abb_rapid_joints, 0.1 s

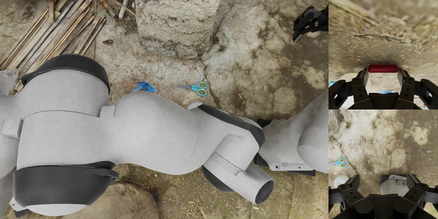R joints -27 -81 -31 -161 -31 82 9, 215 -418 335, 0 0 -100, -33 -94 0, 85. L joints -14 40 -14 -107 45 110 -22, 56 -118 22, 58 33 -74, -50 86 -1, 52. Camera -81 11 853, 30 -4 -95, -13 -99 0
T_ROB_R: MoveAbsJ [-27.1,-81.4,-31.2,-160.8,-31.1,81.9,9.0], vmax, fine, tool0;
T_ROB_R: g_MoveTo 84.9;
T_ROB_L: MoveAbsJ [-13.8,40.5,-13.8,-107.4,44.7,110.0,-22.2], vmax, fine, tool0;
T_ROB_L: g_MoveTo 52.5;

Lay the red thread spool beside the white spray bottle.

T_ROB_L: MoveAbsJ [-13.5,40.9,-13.9,-106.5,44.1,109.4,-20.9], vmax, fine, tool0;
T_ROB_L: g_MoveTo 12.4;
